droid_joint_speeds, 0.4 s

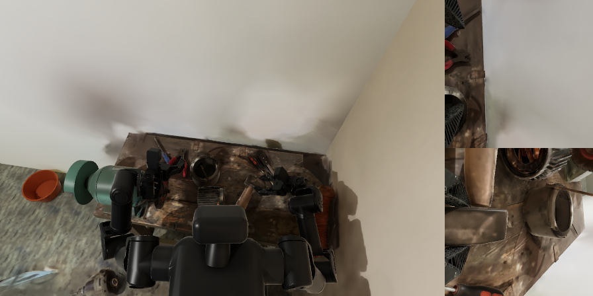R joints -2 -26 -2 -116 10 35 75, 441 -170 62, 33 73 -60, 92 -40 1, 47. L joints -19 31 15 -135 110 83 69, 484 227 267, 86 -17 -48, -19 -98 0, 95. Camera -141 -29 1297, 54 3 -84, 3 -100 -1

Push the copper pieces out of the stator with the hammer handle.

[0.70, 0.28, -0.57, -0.86, 0.17, 0.76, -0.40, 0.96, 0.00, 0.00, 0.00, 0.00, 0.00, 0.00, 0.00, 0.00]
